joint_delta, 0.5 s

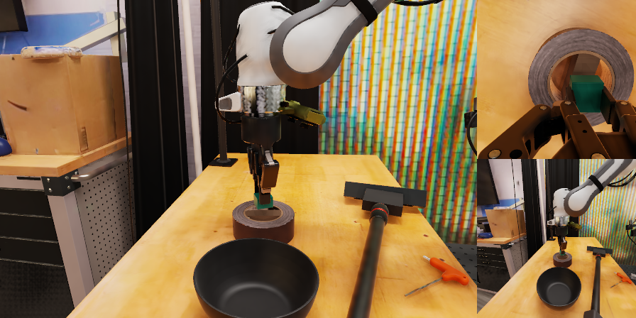R joints 7 6 -9 -126 0 133 -30, 544 -11 86, 0 1 -100, -46 89 1, 30. Camera 431 545 335, 26 -92 -29, -96 -26 -4

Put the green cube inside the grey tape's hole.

R497540503483509555496470
